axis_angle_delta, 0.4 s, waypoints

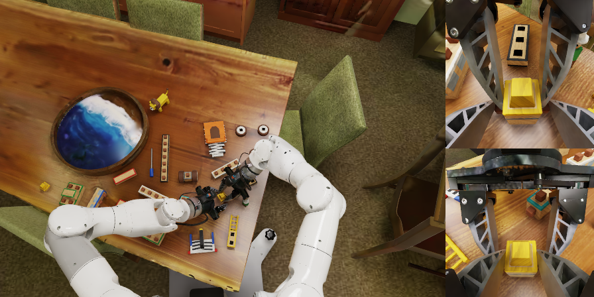R 397 -42 46, -36 60 -72, 87 50 -2, 31. L 393 -36 23, 36 -64 -68, -87 -49 -1, 57. Camera 55 -39 1285, 41 -1 -91, -4 -100 -1

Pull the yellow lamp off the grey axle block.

right position: 0.3 0.4 0.8; rotation: 0.92 -0.39 0.03 0.9; gripper: 1.8
left position: -0.3 1.1 -1.3; rotation: 0.80 0.54 0.26 2.0; gripper: 4.4
